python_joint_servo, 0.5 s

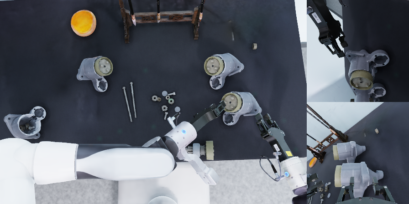R joints -45 44 10 -114 79 3 5, 380 -295 102, 88 32 -34, 4 -78 -62, 38. L joints -60 21 98 -103 42 33 -26, 408 -145 130, 57 -66 -49, -12 52 -85, 31. Camera 294 10 868, 16 5 -99, 4 -100 -4
right.servo_j([-0.781, 0.774, 0.174, -1.996, 1.375, 0.055, 0.089])
right.gripper.move(0.038)
left.servo_j([-1.042, 0.369, 1.710, -1.791, 0.740, 0.568, -0.445])
left.gripper.move(0.031)

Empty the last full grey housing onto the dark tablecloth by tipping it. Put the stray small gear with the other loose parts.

right.servo_j([-0.806, 0.900, 0.367, -2.138, 1.549, 0.249, -0.112])
right.gripper.move(0.034)
left.servo_j([-0.914, 0.533, 1.587, -1.786, 0.610, 0.455, -0.180])
left.gripper.move(0.030)
